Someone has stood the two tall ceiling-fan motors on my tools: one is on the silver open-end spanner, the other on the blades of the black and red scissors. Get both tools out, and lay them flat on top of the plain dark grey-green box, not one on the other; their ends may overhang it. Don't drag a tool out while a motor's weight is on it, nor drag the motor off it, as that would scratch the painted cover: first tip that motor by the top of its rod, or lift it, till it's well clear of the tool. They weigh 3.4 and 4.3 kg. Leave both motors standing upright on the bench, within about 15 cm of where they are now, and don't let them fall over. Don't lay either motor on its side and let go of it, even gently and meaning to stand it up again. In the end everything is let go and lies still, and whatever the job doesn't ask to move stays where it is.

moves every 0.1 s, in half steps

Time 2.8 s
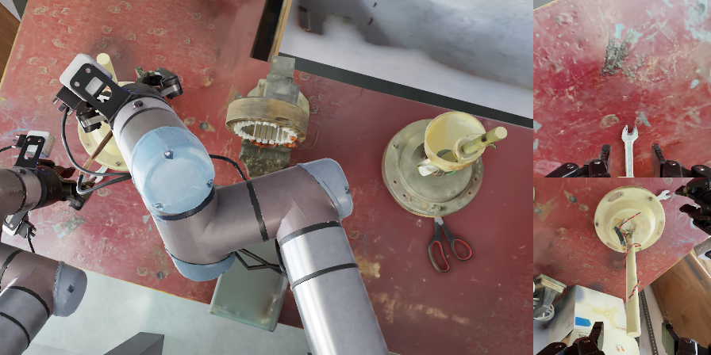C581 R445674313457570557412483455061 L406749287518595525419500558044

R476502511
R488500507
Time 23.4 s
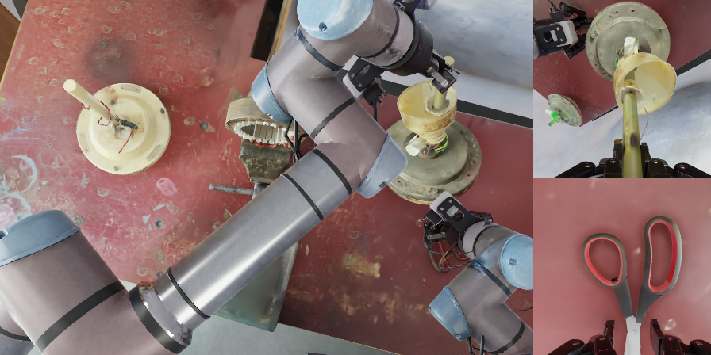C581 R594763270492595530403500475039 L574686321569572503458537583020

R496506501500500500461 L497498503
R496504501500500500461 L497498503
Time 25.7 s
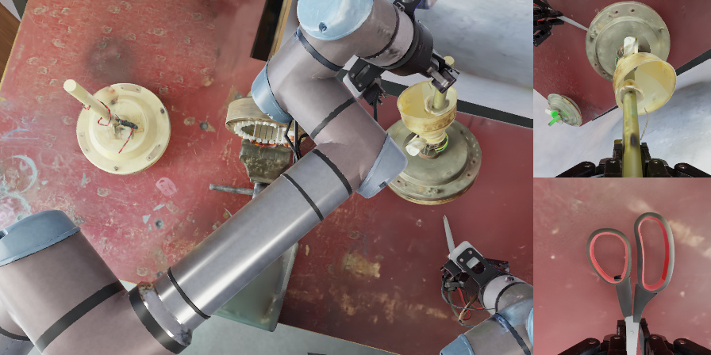C581 R599757246493595530403500477016 L574686321570572504458537583020

R462472467500510500490 L515494465513500506490
R457474475500510500490 L523494447521500509490
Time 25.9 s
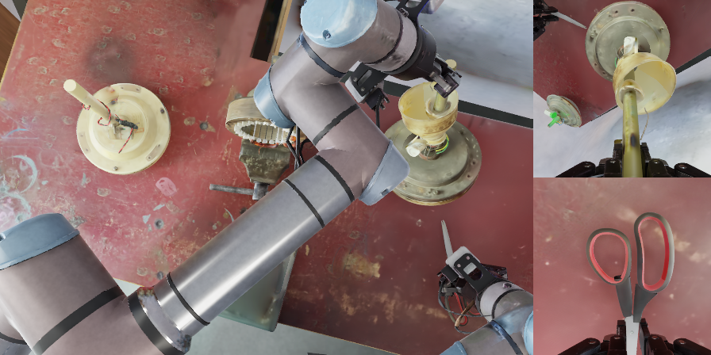C581 R597755243493595530402500479016 L575686319569572505457534584020

R454476481500510500490 L527494435523500511490
R452478486500510500490 L533494422528500513490
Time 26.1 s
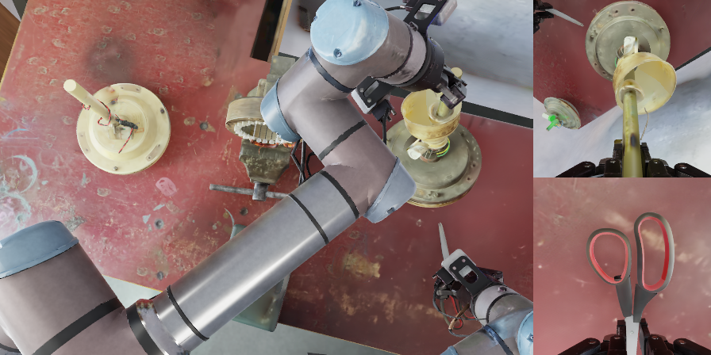C581 R594753242494595530402500481016 L577685316567573509457529585020

R450478486500510500490 L536496414531500514490
R451478488500510500490 L539498409533500515490
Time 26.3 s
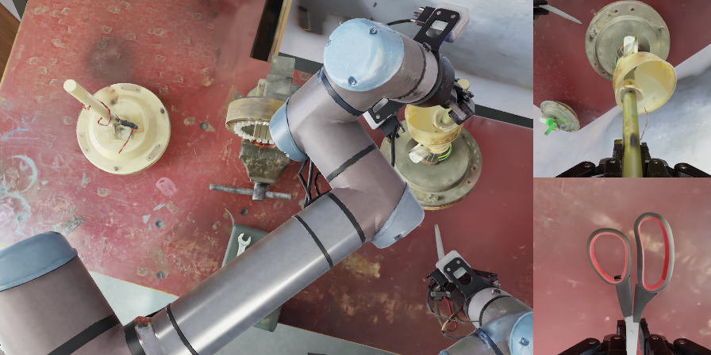C581 R591752241495595530401500483016 L579685311566574514456523587020

R449478489500510500490 L541500404534500517490
R449478489500510500490 L539504404533500515490
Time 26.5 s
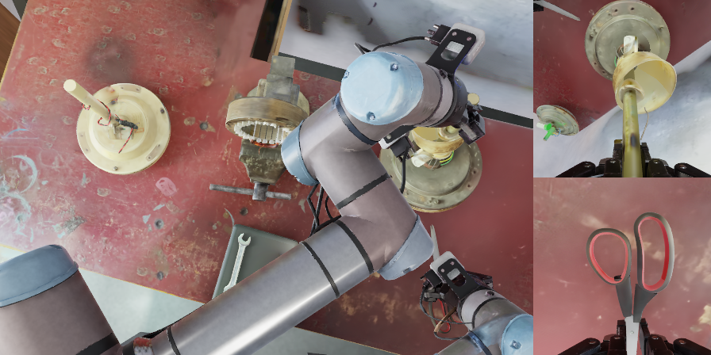C581 R588751241495595530401500485016 L581684305563575519456515588020

R449478489500510500490 L536508408532498516490
R449478489500510500490 L533510417529498515490
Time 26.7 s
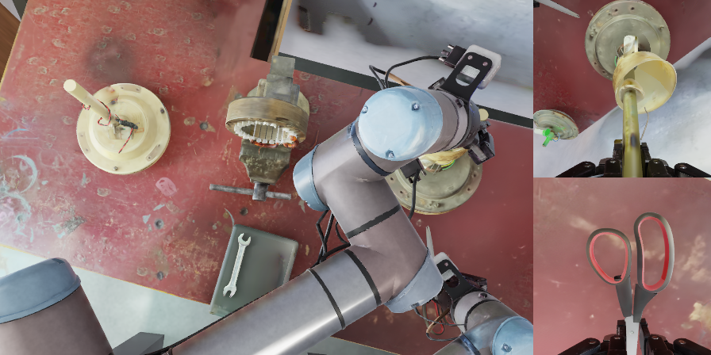C581 R585750240496595530401500487016 L584684300561575524455508589020

R451478488500510500490 L530514425526498514490
R451478488502510499490 L523514440521500511490
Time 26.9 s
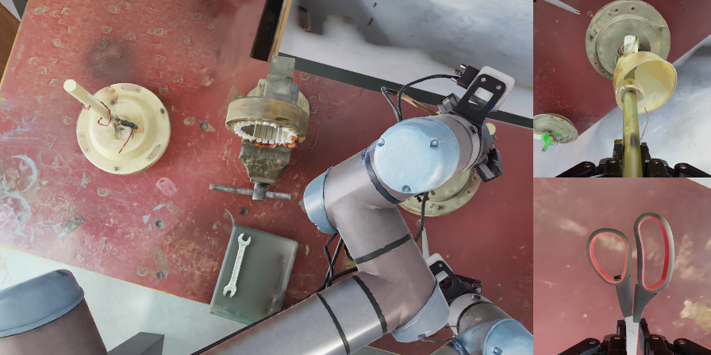C581 R582749239496595530401500489016 L586684296559575528455503589020

R451478488502510499490 L515512454516500509490
R449478489502510499490 L508510469511500507540
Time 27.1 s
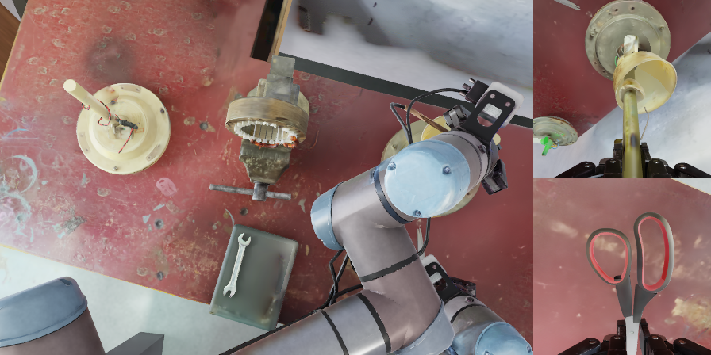C581 R579747239497595531400500491016 L588685292558575532455497589020

R449478489500510500490 L502508482507500506540
R449480489500510500490 L498506490503500503540
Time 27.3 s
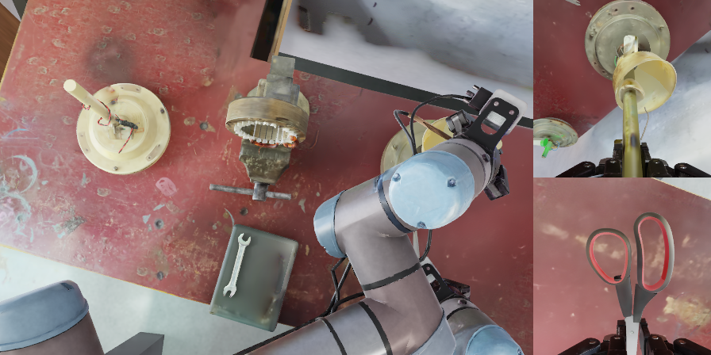C581 R576746238498595531400500493016 L588685291557575533455496589020

R449480489500510500490 L495504493501500504540
R449480489500510500490 L493490492500500500531
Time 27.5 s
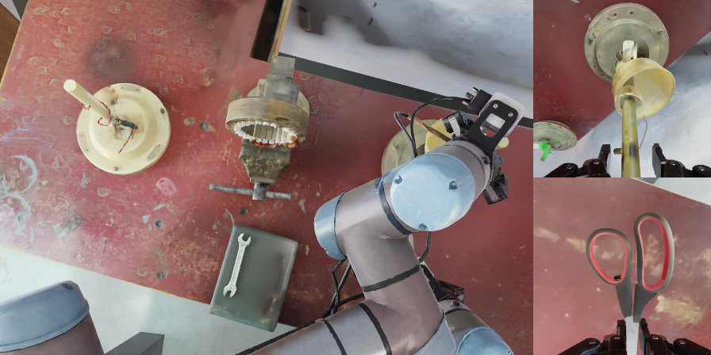C581 R572745237498595531400500496016 L588686290556576533455495589052

R447482490500510500490 L488482490500500500516
R448482492500510500490 L474462482
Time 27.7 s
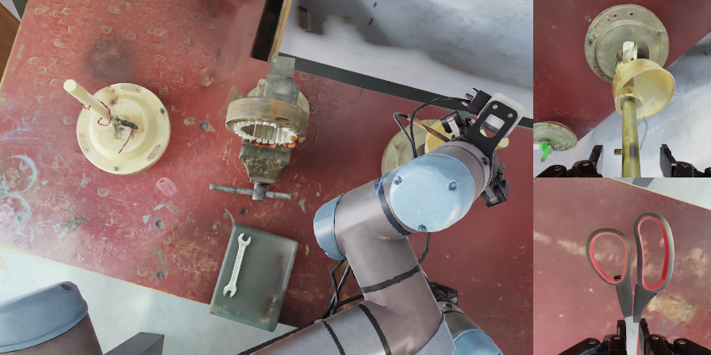C581 R569744237499595531400500498016 L587686290556576533455495589061

R448482492500510500490 L461444476
R446484492500510500490 L440422469
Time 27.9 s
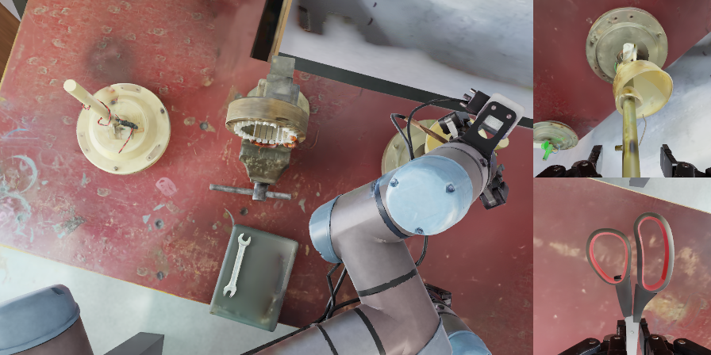C581 R566743236500595531400500500016 L585683289556576533455495589061

R447484494500510500490 L424404466
R447486494500510500490 L416400469
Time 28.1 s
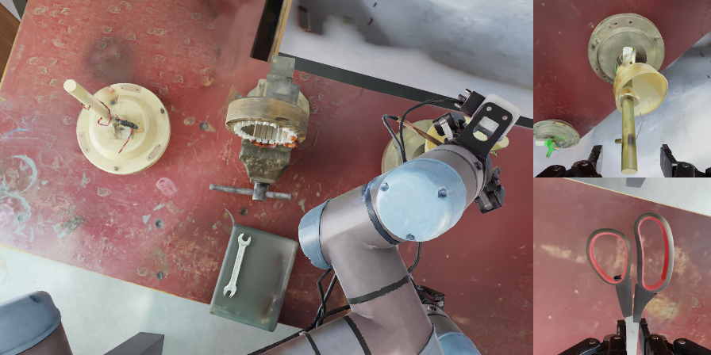C581 R564742236500595531400500501016 L582679288556576533455495589061

R447486494500510500490 L416402474
R435486496500512500490 L429422481
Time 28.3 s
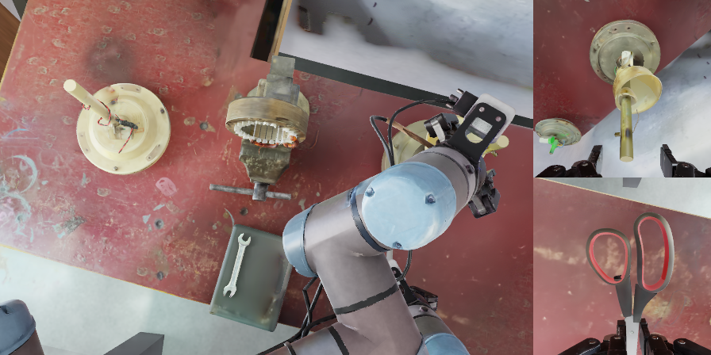C581 R560741236501595531400500504016 L576672285556576533455495589061

R422484497500514500490 L442438487
R386484502500518500490 L461460493
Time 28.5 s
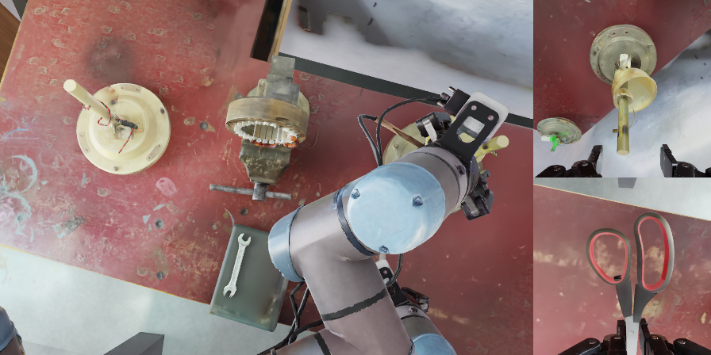C581 R555741235502595530400499507016 L572668284556576533455495589061

R355484505500524500490 L477474496
R323486512502530499490 L486484497
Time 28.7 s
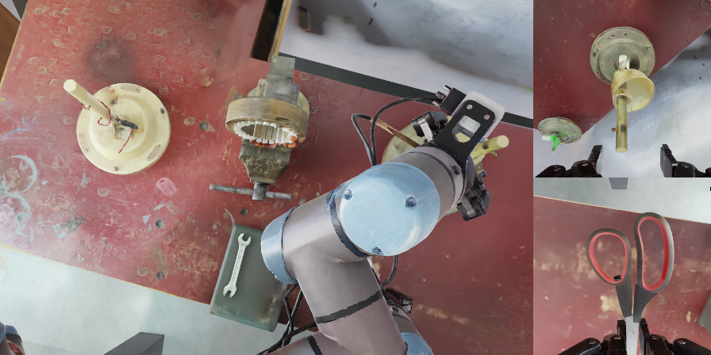C581 R547740235503595530401499511016 L571667284556576533455495589061

R301488520502534499490 L491490499
R289490524502534499490 L495492498
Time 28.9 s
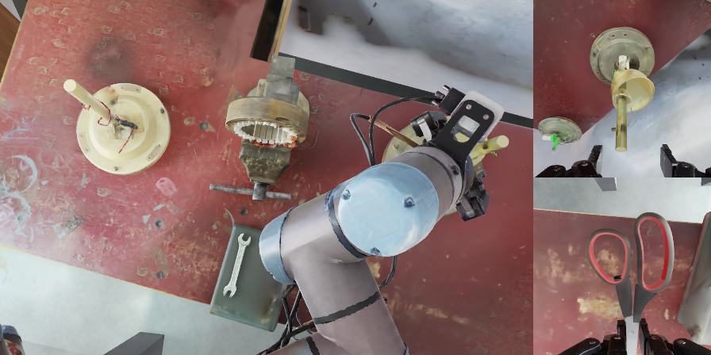C581 R535739237505595529402500518016 L571666284556576533455495589061

R284492527502536499490 L496494500
R306504523502530499490 L497496499
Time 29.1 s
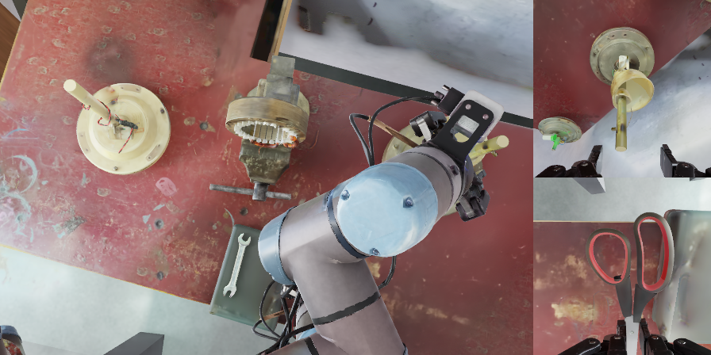C581 R526739238507595529403500523016 L570666284556576533455495589061

R330516520502526499490 L497496499
R375534514502520499490
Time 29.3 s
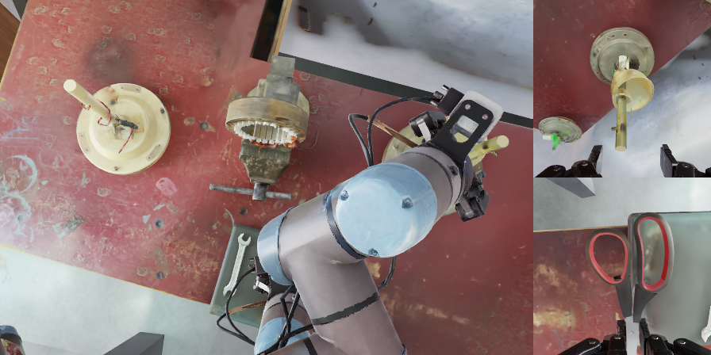C581 R512740239509595528405500531016 L570666284556576533455495589061

R412548511502514499490
R448554509502508499490
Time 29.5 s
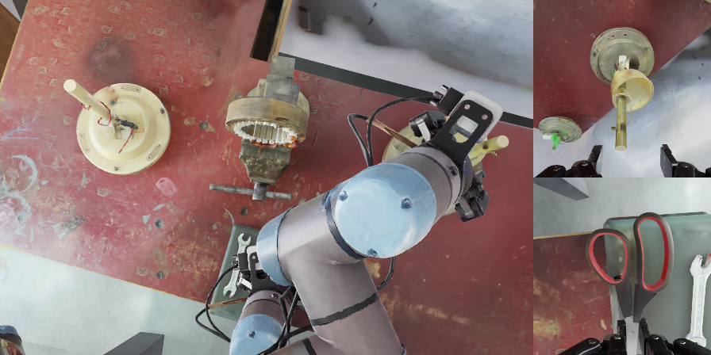C581 R506743240510595528406500534016 L570665284556576533455495589061

R470554507
R487540505
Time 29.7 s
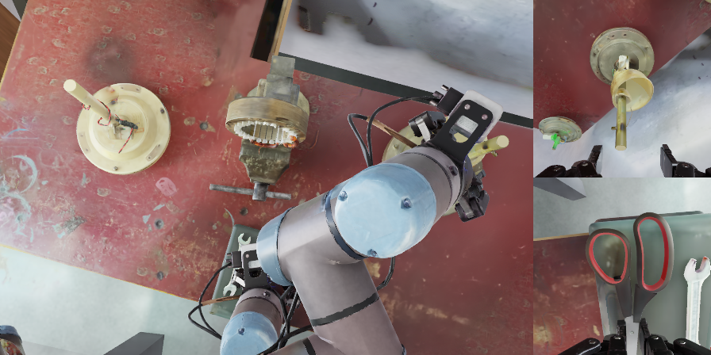C581 R504746240511595529406500535016 L570665284556576533455495589061

R494528500
R498514501
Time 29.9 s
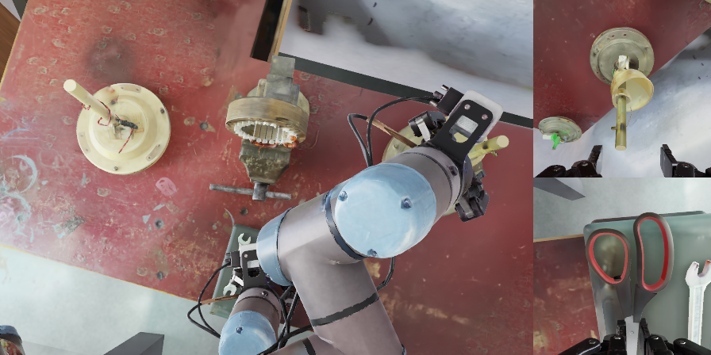C581 R503748240511595529406500535016 L570665284556576533455495589061

R500506500
hold
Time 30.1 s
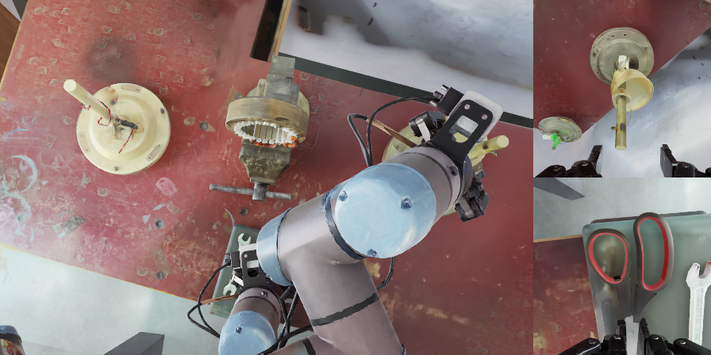C581 R503749240511595529406500535016 L570665284556576533455495589061

hold
hold
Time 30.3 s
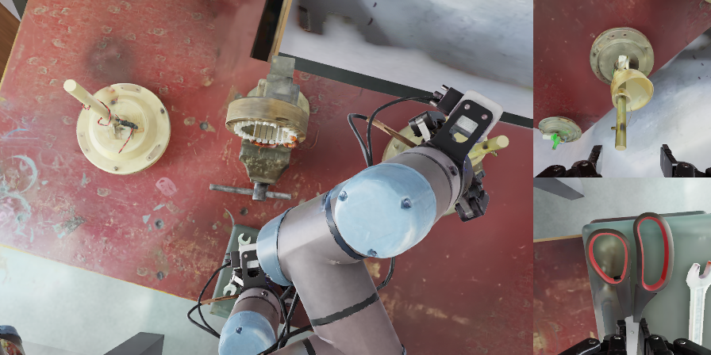C581 R503749240511595529406500535016 L570665284556576533455495589061

hold
R500500500500500500519 L489504498500498500500
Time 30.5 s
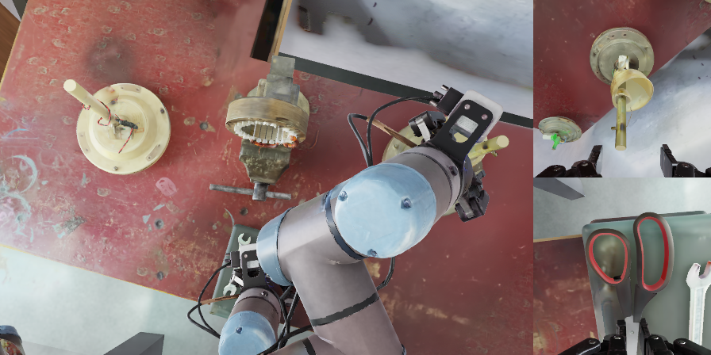C581 R503749240511595529406500535016 L570665284556576533455495589061

R500502500500500500519 L475506496500496500500
R500500500500500500519 L439512491498488501500
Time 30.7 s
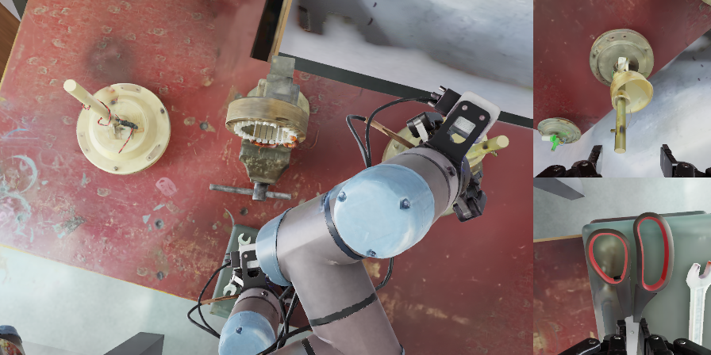C581 R503749240511595529406500535019 L569666284556576533454495589061

R500498500500500500519 L405512484496484501500
R500492500500500500513 L359520477494476502500
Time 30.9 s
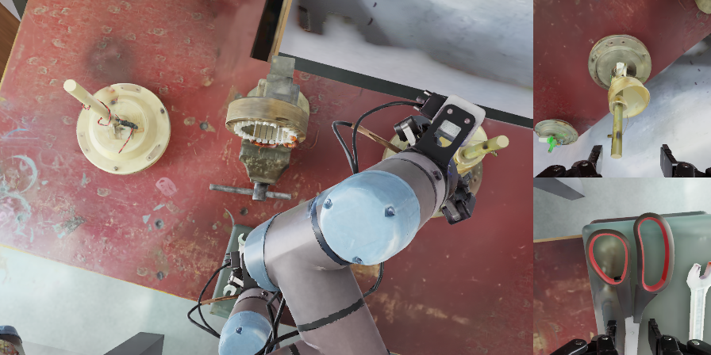C581 R503749240511595529406500535035 L564667283555576535452495587061

R500486500 L326526473494470502500
R501472502 L299530470494464502500
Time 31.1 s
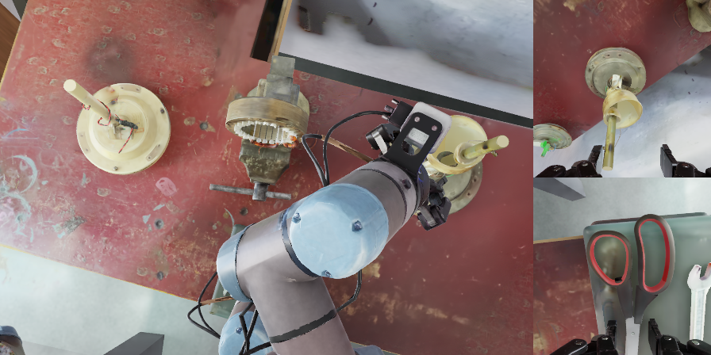C581 R503748240511595528406500535035 L554669281552577537447496584061

R500458504 L285534466492462503500
R503440503 L276534465492460503500
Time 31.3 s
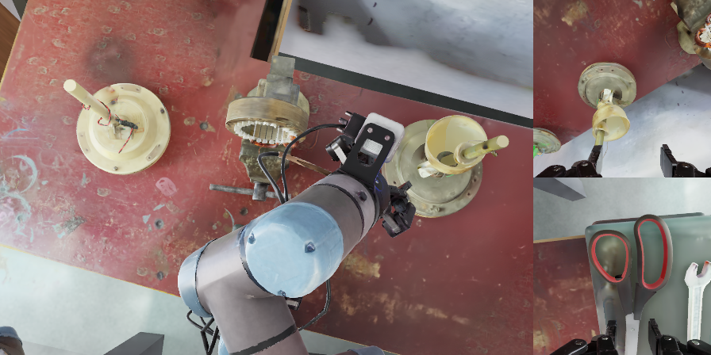C581 R503746240511595528406500535035 L542670279548578539440497580061

R506424504 L274534464492460503500
R525410506 L271532463492460503500
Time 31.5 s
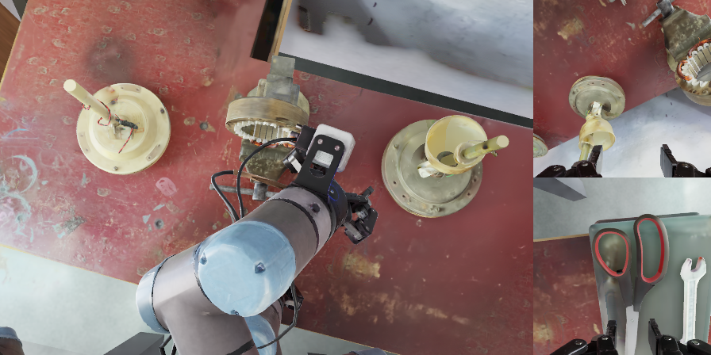C581 R504744240511595528406500535035 L532672278546579541435497576061

R543400507 L268532462492460503500
R570406510 L268530462492460503500
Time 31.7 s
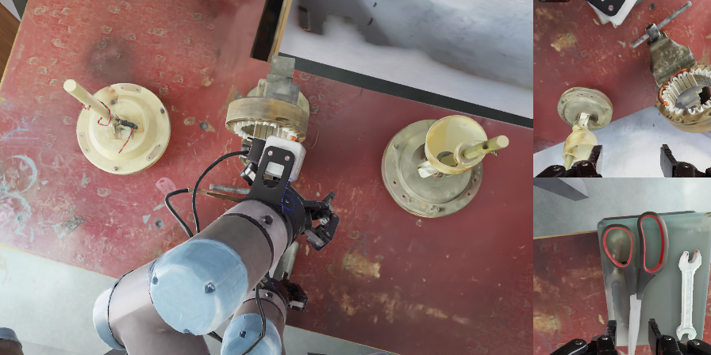C581 R506737241511595528406500535035 L515674275540580544428498569061

R590414512 L268530462492460503500
R596428511 L268528462492460503500
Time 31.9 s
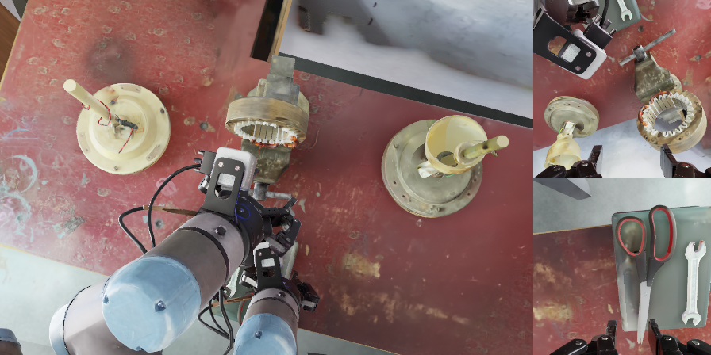C581 R511732241511595528406500535035 L501676273536581546422499563061

R598440513 L268528462492460503500
R587452511 L270526461492460503500
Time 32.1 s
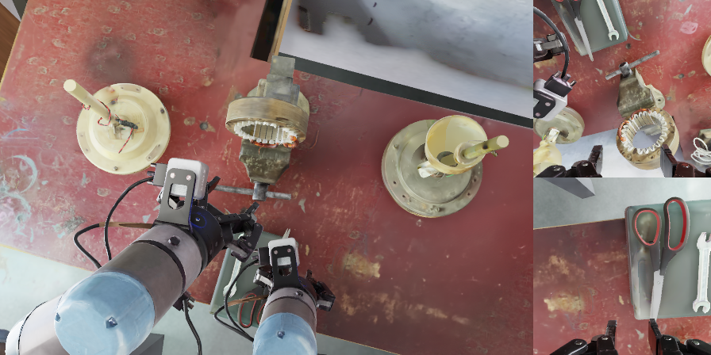C581 R516729242511595528406500535035 L490677271533582547418499558061

R576460510 L270524461492460503500
R558470506 L270522461491460503500
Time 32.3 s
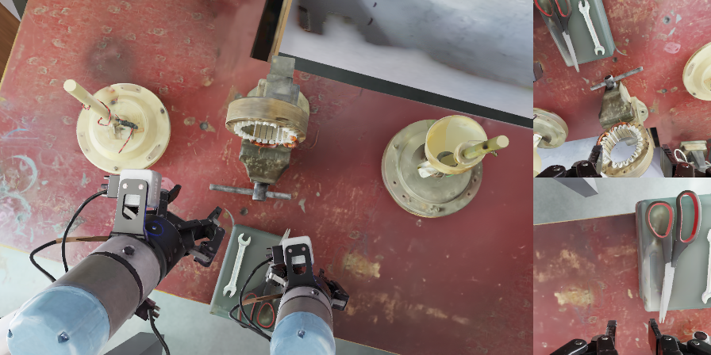C581 R521726242511595528406500535035 L476678269528583549414500551061

R543478506 L270520461491460503500
R527484505 L270518461491460503500
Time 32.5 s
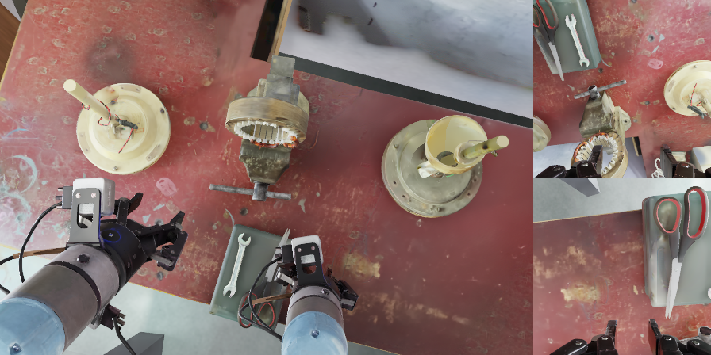C581 R525725243511595528406500535035 L459680266523584549409500541061

R514490503 L270518461492460503500
R508492504 L286516464492462503500
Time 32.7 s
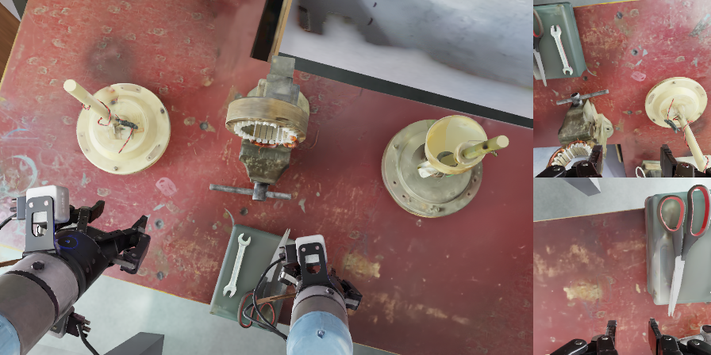C581 R526724243511595528406500535035 L446681264518585549406500534061

R503494503 L304514466494466502500
R501494502 L345512472494472502500
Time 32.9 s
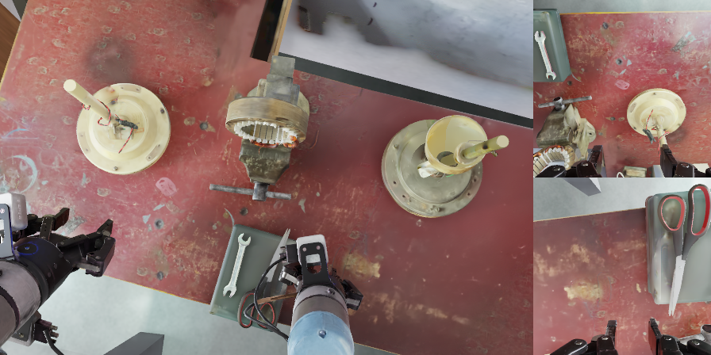C581 R526724243511595528406500535035 L433681262514586550404500527061

R501496502 L381508478496480501500
R501496502 L424506483496486501500
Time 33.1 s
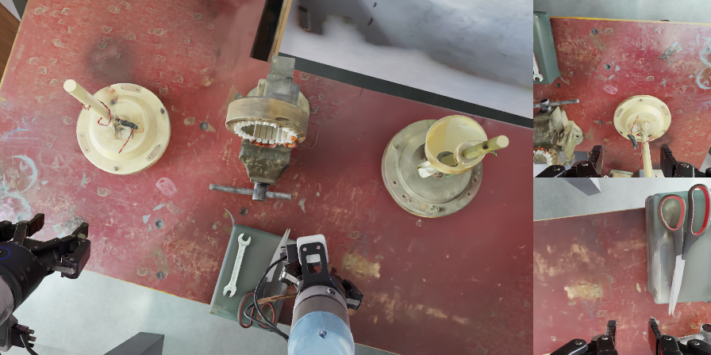C581 R526724243511595529406500535035 L425682260511586549402500522061

L453504489498492501500
L475502494
